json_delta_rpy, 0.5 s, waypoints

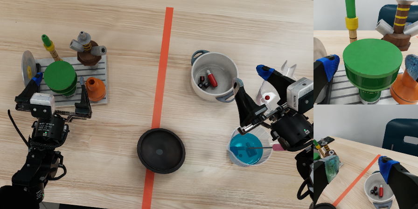R 345 -164 254, 77 64 -5, 62 -76 -20, 51. L 358 224 94, 100 1 -2, 1 -100 0, 90. Camera 58 -32 897, 31 4 -95, 12 -99 0

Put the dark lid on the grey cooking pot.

{"right": {"position": {"x": 0.2, "y": 0.3, "z": -0.2}, "rotation": {"roll": -0.1, "pitch": 0.0, "yaw": 0.0}, "grip": 0.55}, "left": {"position": {"x": -56.5, "y": -5.9, "z": -4.7}, "rotation": {"roll": 2.2, "pitch": 0.7, "yaw": -1.9}, "grip": 0.99}}
